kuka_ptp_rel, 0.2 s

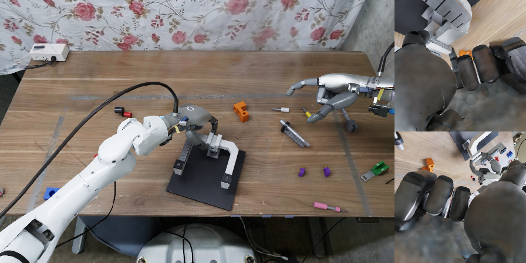R joints -40 -70 -14 -81 30 26 62, 493 -285 262, -32 66 -68, -95 -22 23, 95, tips -64 -101 238, -68 -215 238, -18 -133 139, 0 -134 138, 15 -145 126. L joints 35 34 42 -106 41 2 -30, 508 -40 90, -7 -25 -96, 95 -31 2, 40, tips -64 140 220, -66 192 221, -27 150 121, -12 153 121, 8 162 108. Camera 32 1 866, 55 -1 -84, -1 -100 0

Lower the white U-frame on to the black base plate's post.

L: PTP_REL {A1 0.05, A2 -0.05, A3 -0.01, A4 0.10, A5 0.08, A6 -0.06, A7 0.04}
L: GRIP(0.0)
